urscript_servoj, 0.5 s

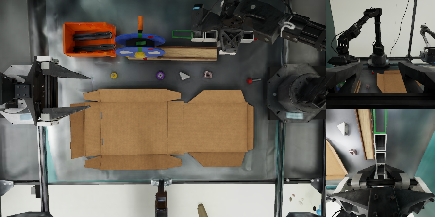R joints -35 3 28 0 59 -34, 187 -198 84, 0 -1 -100, 100 -2 0, 28. L joints 0 -55 64 -1 -9 1, -4 177 328, -2 -100 1, -100 2 0, 54. Camera -22 5 864, -3 -1 -100, 0 -100 1
servoj([-0.6071, 0.0565, 0.4905, 0.0052, 1.0296, -0.5861]) # right
rq_move(120) # right
servoj([-0.0041, -0.9647, 1.1101, -0.0108, -0.1573, 0.0095]) # left
rq_move(0) # left

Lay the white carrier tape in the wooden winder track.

servoj([-0.5020, 0.0376, 0.5335, -0.0093, 1.0257, -0.4717]) # right
rq_move(255) # right
